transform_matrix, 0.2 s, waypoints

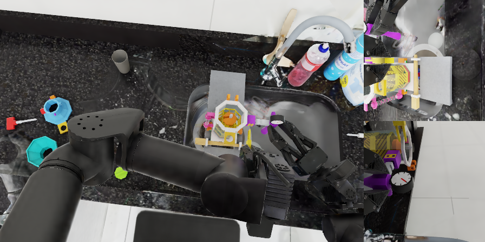R 420 -197 124, 70 71 0, 71 -70 0, 26. L 327 -115 168, 49 1 -87, 0 100 1, 9. Camera 160 48 884, 31 4 -95, 12 -99 0
right matrix: 0.004 0.711 0.703 0.420 -0.002 -0.703 0.711 -0.197 1.000 -0.004 -0.001 0.124; gripper: 0.026
left matrix: -0.871 -0.001 0.492 0.327 0.003 1.000 0.008 -0.115 -0.492 0.008 -0.871 0.168; gripper: 0.009

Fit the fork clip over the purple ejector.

right gripper: 0.011
left matrix: -0.873 -0.005 0.488 0.327 0.001 1.000 0.012 -0.123 -0.488 0.011 -0.873 0.156; gripper: 0.000
